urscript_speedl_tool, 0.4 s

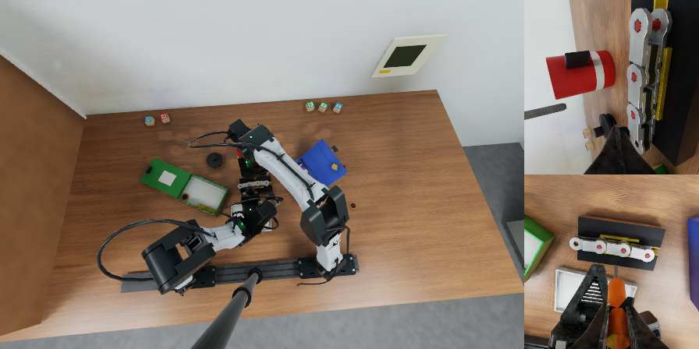R -29 728 270, -5 100 1, 97 4 24, 14. L -53 823 244, -9 45 89, 1 89 -45, 0. Camera 896, -1 94 34, 100 1 0

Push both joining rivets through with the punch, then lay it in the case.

speedl(in_tool([0.001, -0.001, 0.029, -0.02, -0.01, 0.03]), a=5) # right
rq_move(255) # right
speedl(in_tool([0.005, 0.008, 0.023, 0.00, 0.00, 0.00]), a=5) # left
rq_move(255) # left
